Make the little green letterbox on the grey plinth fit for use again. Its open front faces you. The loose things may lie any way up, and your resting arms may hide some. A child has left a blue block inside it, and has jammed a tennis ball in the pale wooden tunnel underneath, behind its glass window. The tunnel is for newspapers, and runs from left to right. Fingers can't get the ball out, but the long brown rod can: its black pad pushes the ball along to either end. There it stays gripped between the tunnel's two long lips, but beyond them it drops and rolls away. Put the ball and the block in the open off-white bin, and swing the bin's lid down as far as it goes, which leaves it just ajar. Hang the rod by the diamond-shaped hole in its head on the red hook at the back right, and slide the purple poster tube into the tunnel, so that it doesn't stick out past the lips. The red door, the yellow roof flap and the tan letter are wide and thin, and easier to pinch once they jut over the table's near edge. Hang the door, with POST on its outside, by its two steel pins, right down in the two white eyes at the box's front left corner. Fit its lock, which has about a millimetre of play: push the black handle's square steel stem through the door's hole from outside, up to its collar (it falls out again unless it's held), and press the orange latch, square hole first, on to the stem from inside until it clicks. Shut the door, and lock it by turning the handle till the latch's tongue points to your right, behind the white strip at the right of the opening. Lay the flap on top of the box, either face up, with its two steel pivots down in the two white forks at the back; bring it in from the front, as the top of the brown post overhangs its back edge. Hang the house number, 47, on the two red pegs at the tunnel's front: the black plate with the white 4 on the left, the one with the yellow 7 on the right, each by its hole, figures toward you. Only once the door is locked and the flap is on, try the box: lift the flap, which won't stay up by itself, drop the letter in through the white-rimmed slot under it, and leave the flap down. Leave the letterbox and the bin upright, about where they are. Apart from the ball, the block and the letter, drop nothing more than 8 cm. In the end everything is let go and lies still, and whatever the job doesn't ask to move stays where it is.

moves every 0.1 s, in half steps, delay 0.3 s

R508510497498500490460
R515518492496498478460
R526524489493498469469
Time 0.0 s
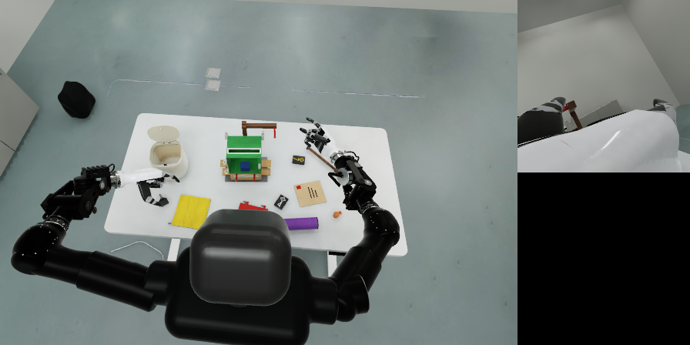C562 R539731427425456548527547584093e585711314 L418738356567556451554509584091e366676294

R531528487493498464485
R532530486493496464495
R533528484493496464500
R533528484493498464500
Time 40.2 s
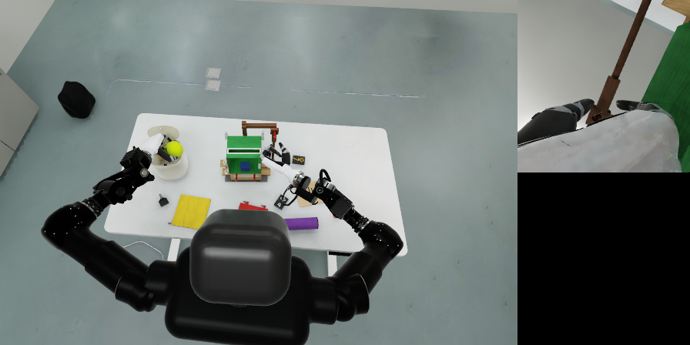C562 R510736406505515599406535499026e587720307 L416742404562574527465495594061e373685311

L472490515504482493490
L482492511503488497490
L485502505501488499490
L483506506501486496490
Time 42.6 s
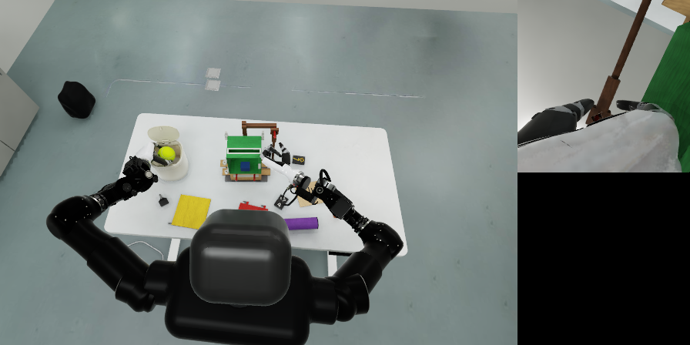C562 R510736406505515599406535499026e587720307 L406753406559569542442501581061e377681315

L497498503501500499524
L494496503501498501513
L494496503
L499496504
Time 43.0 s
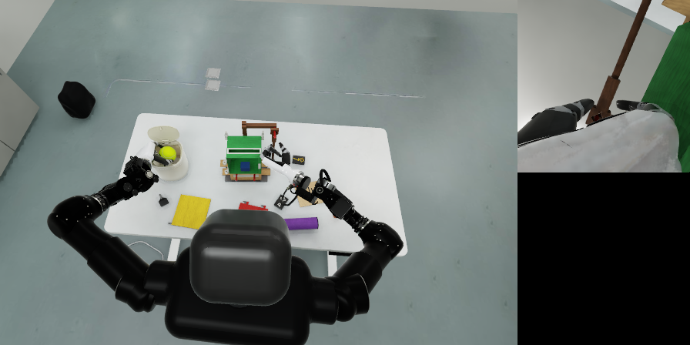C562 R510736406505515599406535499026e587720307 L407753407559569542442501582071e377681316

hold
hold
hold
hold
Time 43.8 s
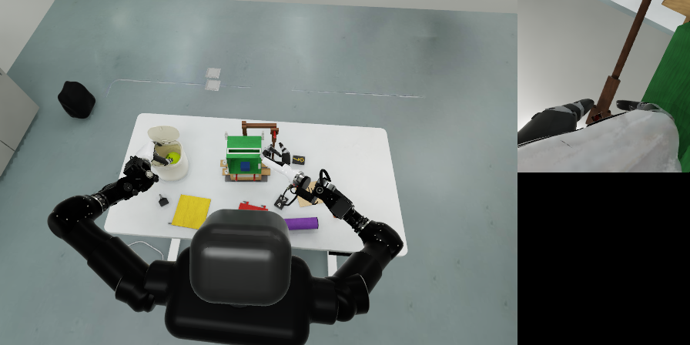C562 R510736406505515599406535499026e587720307 L406753407559569543441500581077e377681316

hold
R503500497 L500488500
R505500494500502500500 L501476499500500497500
R507502493503504500500 L503468497
R505502494 L500468497
R504502496 L501478499
R505502494501502501500 L510486492498498487500e500480494
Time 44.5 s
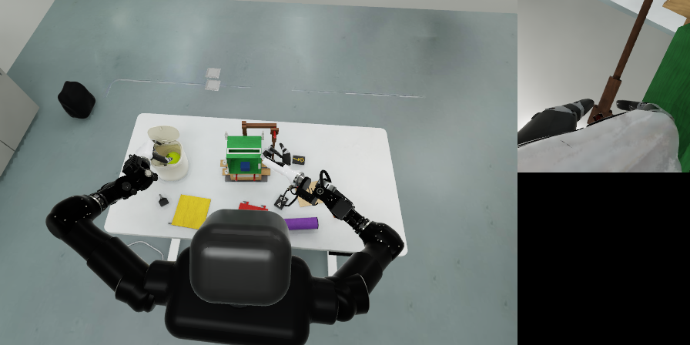C562 R511736405506514599407536501026e587720307 L407750407559568543441500581077e377680315

R508502491503504500500 L518488484495496476500e495480490
R508504491 L519476491499496477500
R508504491501502499500 L518486486498496479475
R508504491503502500500 L520494481495496476475
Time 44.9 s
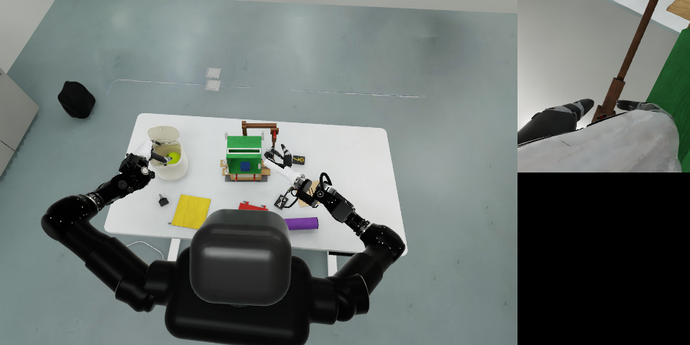C562 R512736404508513599407535503026e588720305 L408747406563565542440506580077e376677314

R508504491503502500500 L519496479495496476491
R508504491503504500500 L518496481493494478500
R508504491 L518496481492494476500
R508506491501502501500 L519496482493496475500
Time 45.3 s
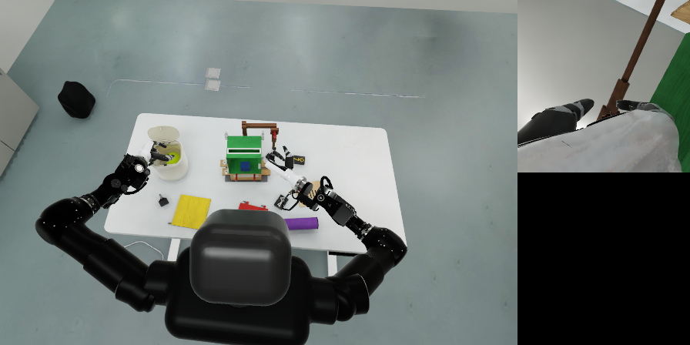C562 R514737403510511599407536505026e589721303 L413743404572554544440518578055e374676311

R512504490503504500500 L519498482493494475500
R512506487504504498500 L520500481490492475500
R511506488 L519500482492494479500e498492493
R509506487503504500500 L519500482492494479500e498492493
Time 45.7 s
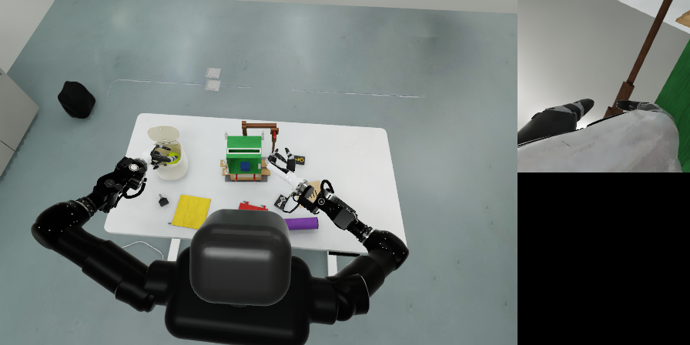C562 R516737401512509599407535509026e590722301 L417741401579543545441532574055e373676309

R512504487503506500500 L525488488493494475500
R511508485503504500500 L521496486493494478500
R514506488504504498500 L519502485491494478500
R514508485503504500500 L523502483489492474500
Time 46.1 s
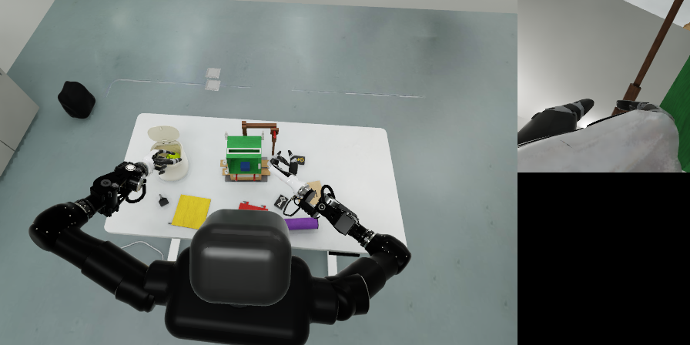C562 R519738399516506599407536513026e591722298 L421741397583531547444547568055e372676308

R511506488 L519502485491494478500
R512506487503504500500 L519506482489494479500
R514504485504506498500 L523502483488492475500
R509506487 L519504485489494479500
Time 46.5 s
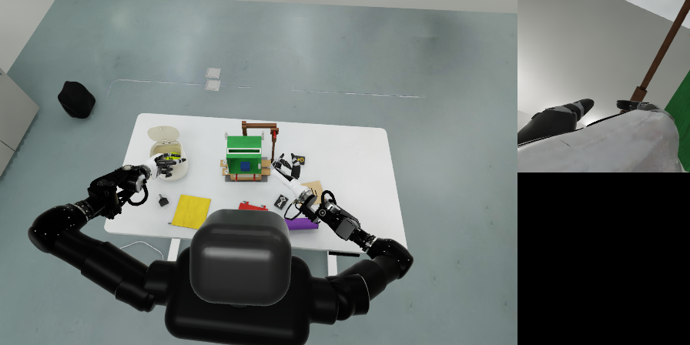C562 R522739396519504598408536516026e593723296 L426740395585520550450560562055e371677307

R511506488503504500500 L518506486489494479500
R515506487506506500500 L523506486488494475500
R509508487 L521506486489496479500
R509506487501504499500 L522508488489494479500
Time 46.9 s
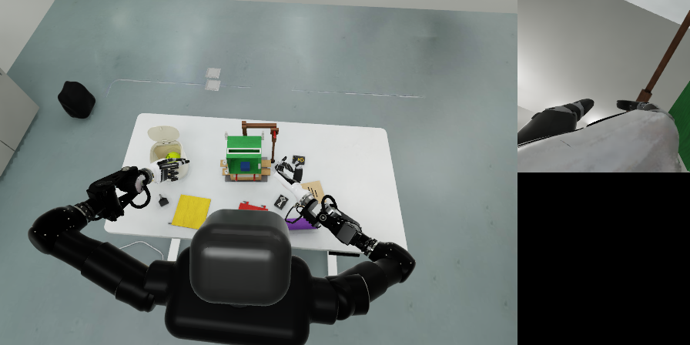C562 R524739394522501597409536520026e594723293 L430740393584510553457573554055e371678306

R514504485504504498500 L526508486488492475500
R511506488 L523510486489494479500
R511506488503504500500 L522510488488494478500
R514504485504506498500 L526508486486492474500
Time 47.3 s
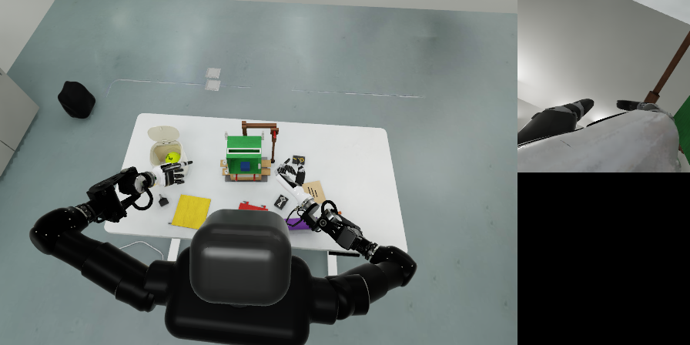C562 R527740392526498597410536525026e594724290 L434741391582500557468583545055e371679306

R509508487 L519508488489494482500
R511508488501504499500 L521510486488494481500
R514504485503506500500 L525508488486492474500
R509506487 L522510488488494481500
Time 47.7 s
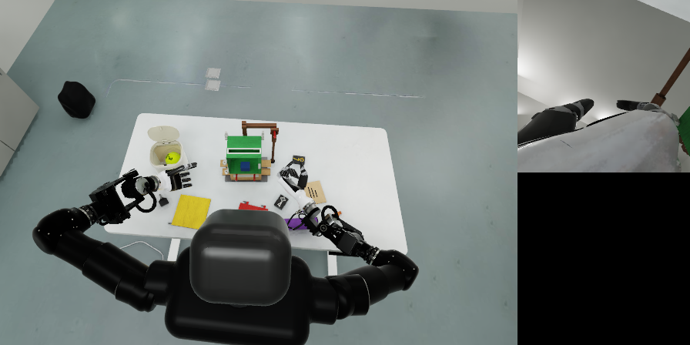C562 R530741389529496596411536528026e595724288 L438742389578493562479591536055e371681307

R511506488503504500500 L522512488488494481500
R512504487504504498500 L525510488485492475500
R508506488 L522510488486494479500
R509506490503504500500 L522510491488494481500
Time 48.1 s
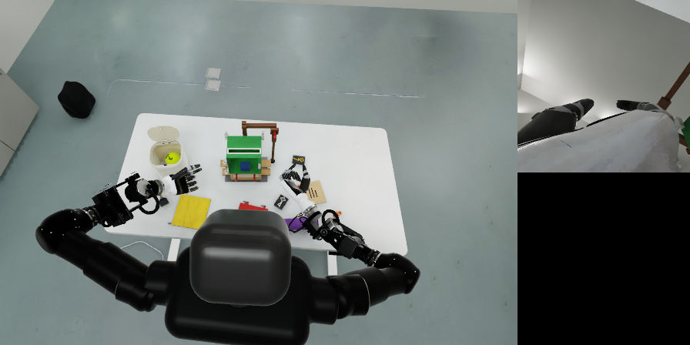C562 R532742387532494595412535532026e596724286 L442743387573487568492596527055e371684308

R511504488504506498500 L526510489485490475500
R507506490 L521510489488492481500
R507506490501502501500 L522510488488494481500
R512504487503504500500 L524510489483490474500
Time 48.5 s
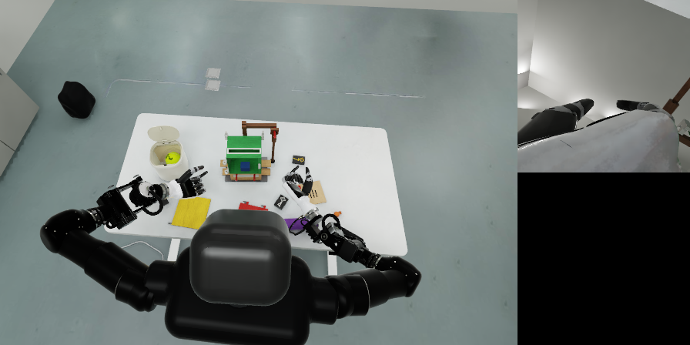C562 R535742385535491593414535536026e596725283 L446745386566483573506598517055e372687309

R509506490 L519510491488492481500
R508506491501504499500 L519510491486492482500
R511504488 L526508489483490477500
R507506490501502501500 L521508489488494481500
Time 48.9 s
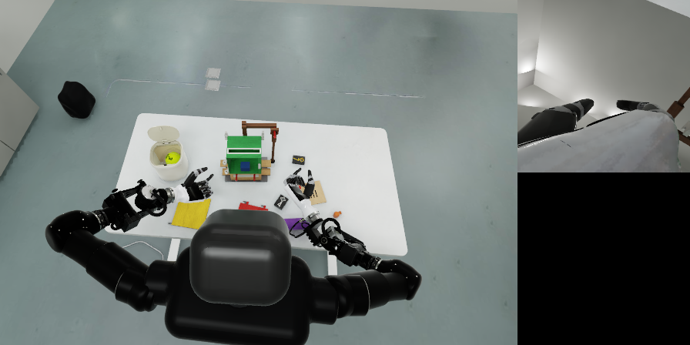C562 R537743383537489592415535539026e596725282 L450746384558481579521597509055e372690310

R508504488503504500500 L522510491486492479500
R511506488501504499500 L525510493482488475500
R505506491 L521508492488492484500
R508502491503502500500 L521508492486492482500
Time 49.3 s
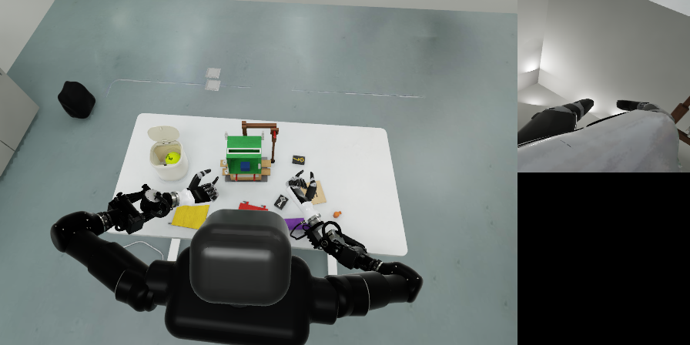C562 R539743381540487591416535542027e597725280 L454748383550481585534594501055e373694310

R508502488504504498500 L525508493482488472500
R507506493 L520508493488492484500
R507506493500502500500 L518510495485492484500
R509504490503504500500 L524508498480486474500
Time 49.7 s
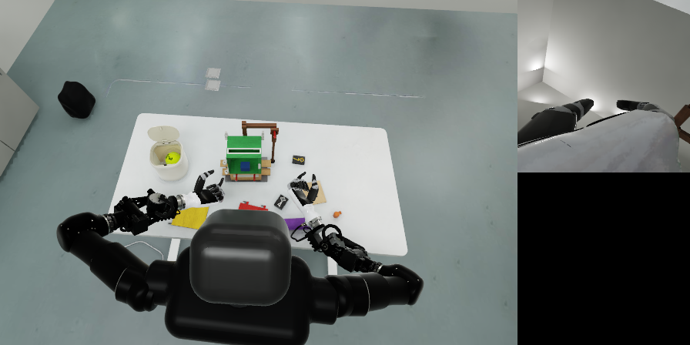C562 R541744379542485590417534544027e597725278 L458749382540484590548587494055e374698311

R512504487 L528510496479484473500
R511506488501504499500 L528512496476484473500
R511506488501506499500 L531508496477486471500
R509506487501504501500 L531510496477486471500
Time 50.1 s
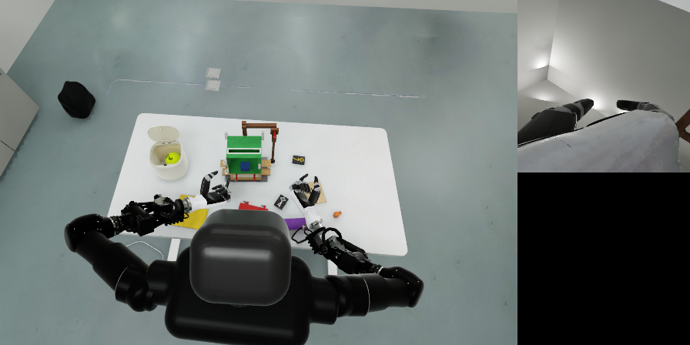C562 R543744377544484588418534547027e597726277 L462751382530490595562578489055e376703312

R507506490501504501500 L527510497476484473500
R508506491 L525510499476484476500
R508506491501502499500 L527508497476486473500
R508504491501504499500 L528508496476486473500
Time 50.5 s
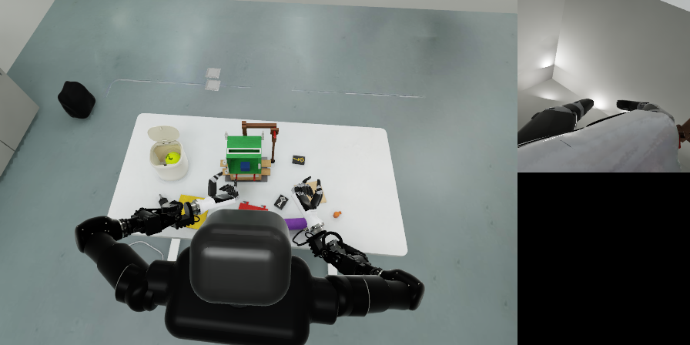C562 R546745375547482587420534550027e597726275 L467753383518501598578561485055e379709313

R508504491 L525508499475484474500
R507504490501502499500 L524506500475486474500
R504502493e494510483 L515504498485492484500
R504504496500502500500e494512483 L513506498487492488500
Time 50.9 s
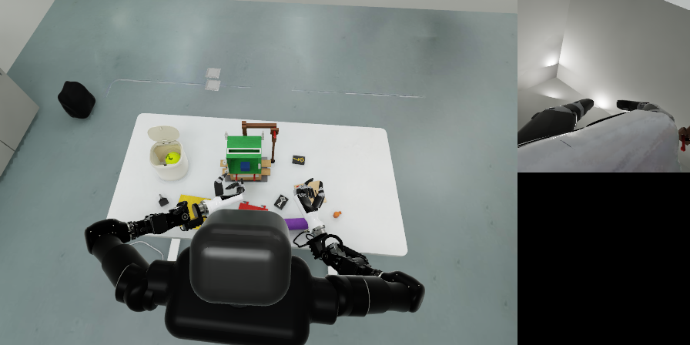C562 R547746373549481585422534552027e597726273 L472754383508516598590542486055e383715313

R505504494 L513506501481490482500
R504504496501502501500 L514504499485492484500
R504500496 L511504500485492486500
R503502497501502499500 L511504500484492485500e514530485
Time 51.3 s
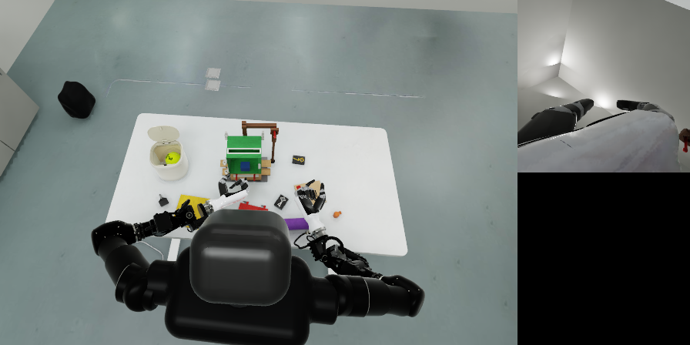C562 R549746372550480584423534554027e596727271 L475755383504528596595528488055e385720312

R503500497 L513504498487492488500e515534481
R503504497 L512514492484494488500
R504504496e492510485 L513506498485494486500
R504502496500502500500e492510482 L508504500488494489500
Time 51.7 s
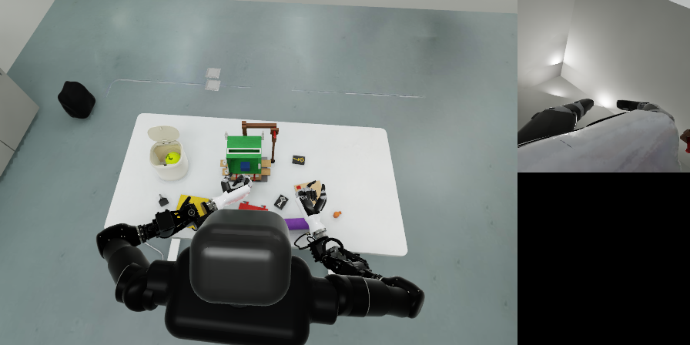C562 R550746371551479583424533555027e596727270 L477755384501537593598517492055e388724311

R504504496 L507504501491494492500e515528481
R501502496 L506504503491494492500e516532477
R501500496503502500500 L510514495488496492500
L504510501491498495500
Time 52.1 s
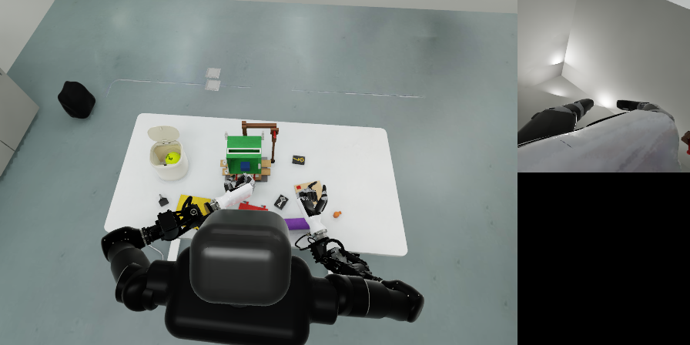C562 R550747370551479583424534556027e596728268 L479756384501545589600508495055e390727310

R501502499 L502504507
L500502508e515520484
R501502499 L502500507497500497500e516526479
Re492508488 L506514497493500496500
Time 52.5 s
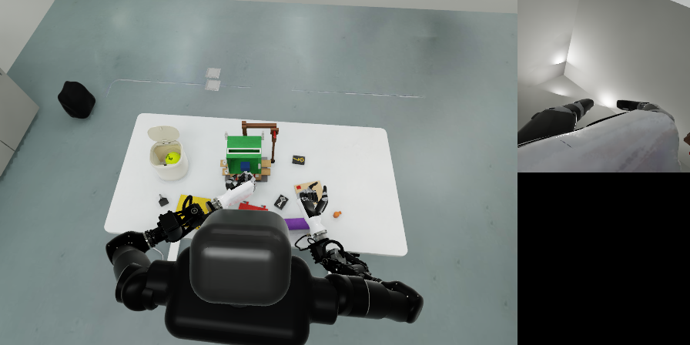C562 R551747370552478582425533557027e595729267 L481757384501550587600504497055e393732307

R501502499e494508486 L502508504
R503504497 L502504507
R500502500 L500500506e511512491
Le508512488
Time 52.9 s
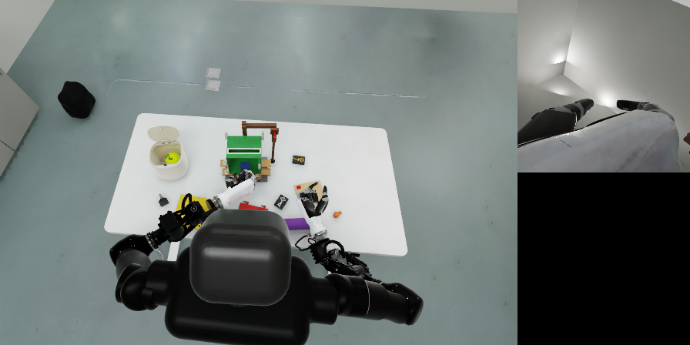C562 R551747369552478582425534557027e595729266 L481757386502551586600502497055e395734305

L503508494
L500504497
hold
hold
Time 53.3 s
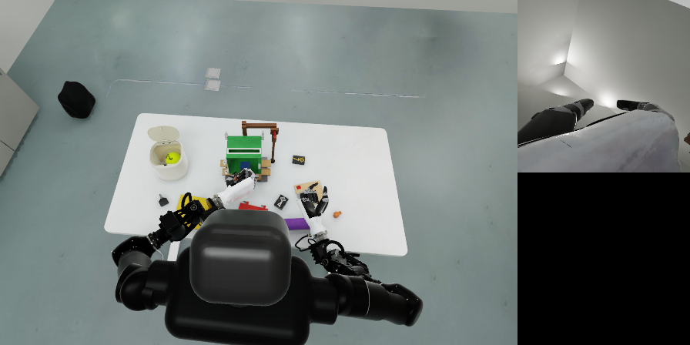C562 R551747369552478582425533557027e595729266 L481757387502551586600502497055e397736304

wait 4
L499500507499498499500
L501500514
L504500517
L505498515e517512496
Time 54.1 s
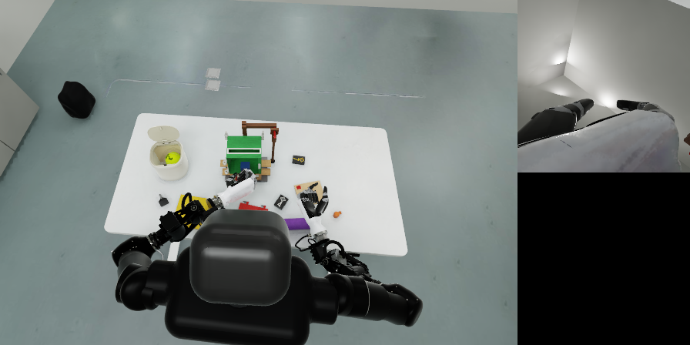C562 R551747369552478582425533557027e594729265 L481758387502552586600502497055e397736304

L505498513e518514492
L509508502
L504506504
L503502508
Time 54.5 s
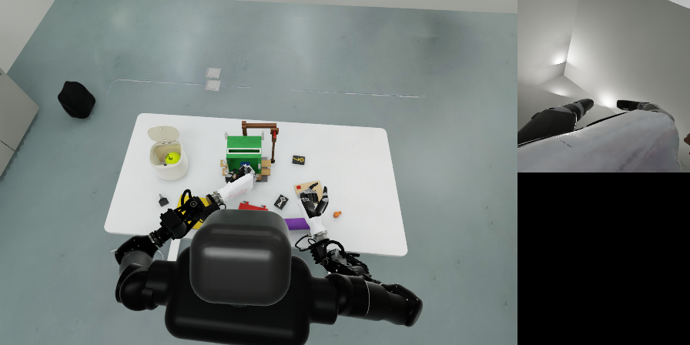C562 R551747369552478582425533557027e594729265 L480757391501552586600502498055e399737305

L503500508
L503500508e513508495
L503500508e514510494
L507506504
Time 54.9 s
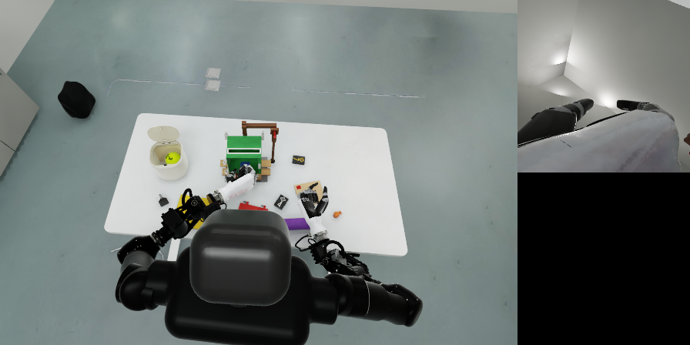C562 R551747369552478582425533557027e594729265 L481759392501552585600502498055e400738304

L504504504
L503502506
L505502507
L505502507
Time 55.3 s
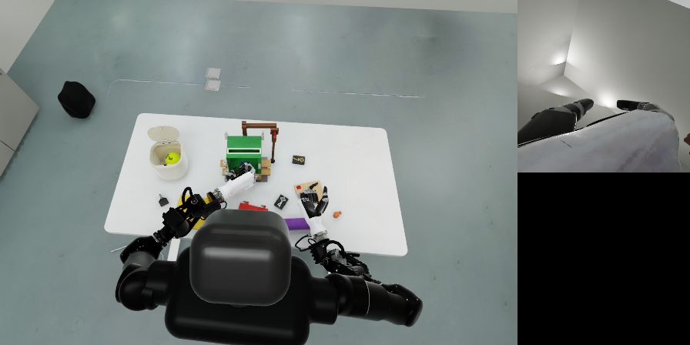C562 R551747369552478582425533557027e594729265 L481759393501552585600502498055e402739304

L505502507
L503502508
L505502507
L504500504501502499466
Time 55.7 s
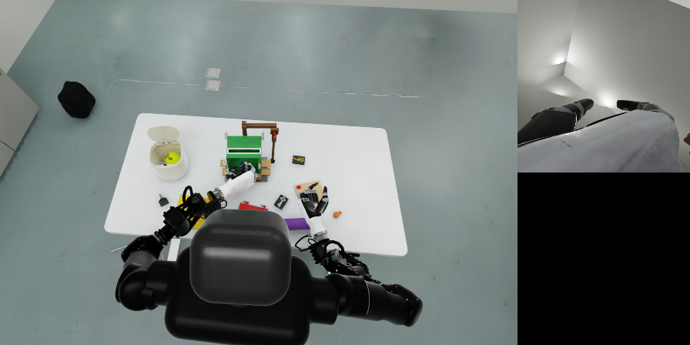C562 R551747369552478582425533557027e594729265 L481760395501552585600502498055e403738305

L504498501501502499466
L503498500500500500490
L503498500500500500490
L503498500500500500490
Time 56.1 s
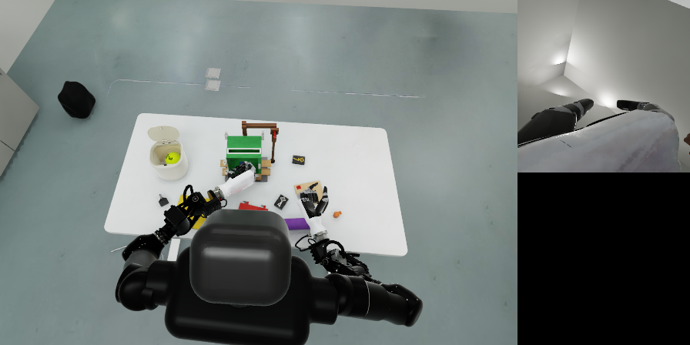C562 R551747369552478582425533557027e594729265 L481760396501552585600501498034e403738306

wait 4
L501496487
L500492476
L497496470
L496498472
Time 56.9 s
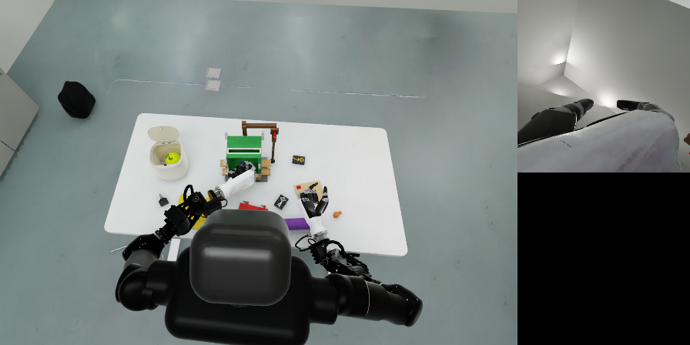C562 R551747369552478582425533557027e594729265 L481760396501552585600501498034e403738305

L494500471501500501490
L494502471503502503490
L493504469
L493502469503500503490
